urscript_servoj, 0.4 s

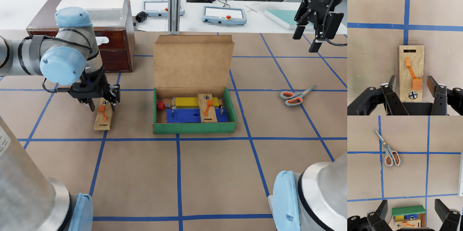R joints 76 -93 102 -92 -92 76, 455 -358 261, -14 0 -99, -99 -2 14, 88. L joints -88 -97 -131 -41 90 179, 418 253 36, -1 0 -100, -3 100 0, 66. Camera -78 32 577, 65 -3 -76, -2 -100 2
servoj([1.3316, -1.6276, 1.7741, -1.6116, -1.6050, 1.3197]) # right
rq_move(0) # right
servoj([-1.5389, -1.6930, -2.2882, -0.7226, 1.5768, 3.1317]) # left
rq_move(63) # left

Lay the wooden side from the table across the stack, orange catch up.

servoj([-1.5390, -1.7535, -2.3092, -0.6409, 1.5769, 3.1298]) # left
rq_move(73) # left
